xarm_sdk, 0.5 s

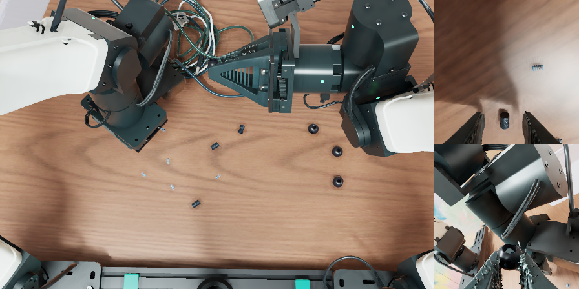R 252 1 188, 3 100 -5, 81 -5 -59, 14. L 231 129 27, -1 1 -100, -62 -79 0, 30. Camera -8 -9 685, 32 2 -95, 3 -100 -1
right.set_servo_cartesian([251.7, 1.4, 187.8, -94.6, -54.0, 2.0])
right.set_gripper_position(130)
left.set_servo_cartesian([231.3, 129.2, 26.6, -180.0, 0.6, -38.0])
left.set_gripper_position(280)

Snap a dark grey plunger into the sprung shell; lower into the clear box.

right.set_servo_cartesian([251.8, 1.3, 187.7, -94.6, -53.9, 2.0])
right.set_gripper_position(65)
left.set_servo_cartesian([227.5, 130.7, 15.8, -180.0, 0.6, -37.9])
left.set_gripper_position(221)
